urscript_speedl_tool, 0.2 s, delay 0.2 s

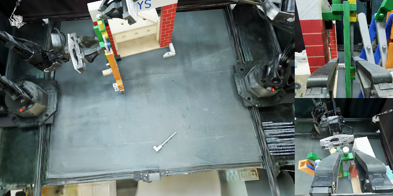R -141 497 439, -90 43 -11, -11 1 99, 18. L -168 632 420, 94 -20 26, 27 -1 -96, 24. Camera 818, -1 95 32, 100 1 0

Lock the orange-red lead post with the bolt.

speedl(in_tool([0.012, -0.032, -0.109, 0.02, -0.04, -0.01]), a=5) # right
rq_move(176) # right
speedl(in_tool([0.003, -0.003, -0.005, 0.02, -0.01, -0.01]), a=5) # left
rq_move(143) # left
